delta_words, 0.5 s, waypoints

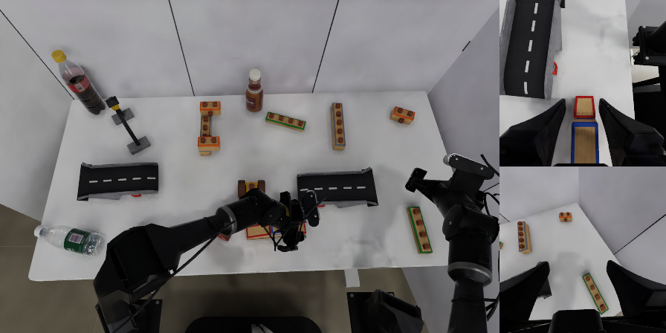R 441 672 281, 29 69 66, 91 1 -41, 99. L 133 807 213, 50 86 5, 8 1 -100, 54. Camera 852, 0 90 43, 100 0 0

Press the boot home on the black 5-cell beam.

R down 1 tipaway 0 open 1 L right 5 down 13 near 2 tipaway 0 close 1
